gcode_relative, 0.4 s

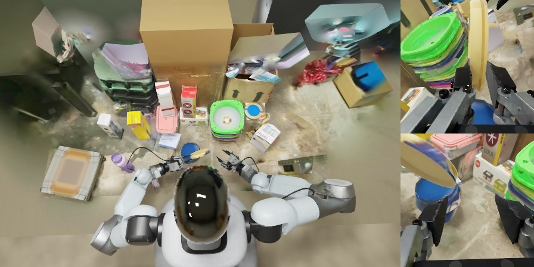R 369 -106 297, 65 63 -42, 71 -70 7, 51. L 361 63 287, 40 -90 -20, -85 -28 -45, 16. Camera 10 -2 1609, 35 1 -94, -3 -100 -2

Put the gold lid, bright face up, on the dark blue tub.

T1 G91 G1 X12.7 Y20.3 Z-11.5 A-3.9 B3.4 C11.8 S65.0
T2 G91 G1 X-0.8 Y28.1 Z-19.8 A9.8 B-17.5 C-0.2 S0.0
